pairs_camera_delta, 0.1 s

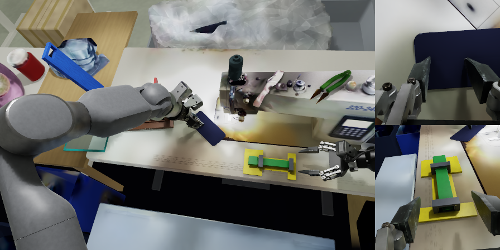R 360 116 792, -78 13 61, 18 -89 42, 64. L 45 -16 970, 48 18 86, 56 69 -45, 41. Camera 870, -16 -44 -88

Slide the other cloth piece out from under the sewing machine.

R: position x=+0 y=+0 z=+0 rotation rx=+0.0 ry=+0.1 rz=+0.0 grip=-1 | L: position x=-9 y=+13 z=-4 rotation rx=+1.1 ry=+3.5 rz=+8.4 grip=+1
